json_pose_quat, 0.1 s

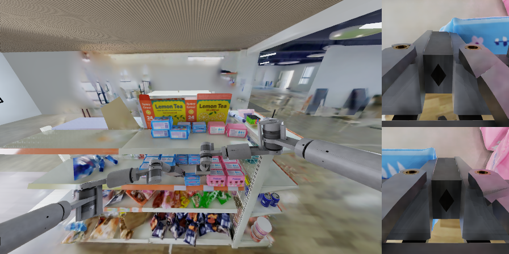R 674 -58 105, 49 3 -87, 1 -100 -3, 0. L 673 73 96, 45 -37 -81, -17 -93 32, 0. Base. Camera 96 -1 792, 90 2 -44, 1 -100 -1
{"right": {"position": [0.674, -0.058, 0.105], "rotation": [0.015, -0.967, -0.004, -0.253], "gripper": 0.000}, "left": {"position": [0.673, 0.073, 0.096], "rotation": [0.181, 0.951, -0.042, 0.246], "gripper": 0.000}, "base": [0.000, 0.000, 0.000]}

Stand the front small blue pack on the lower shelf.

{"right": {"position": [0.679, -0.056, 0.104], "rotation": [0.017, -0.968, -0.001, -0.250]}, "left": {"position": [0.678, 0.072, 0.096], "rotation": [0.182, 0.952, -0.044, 0.242]}}
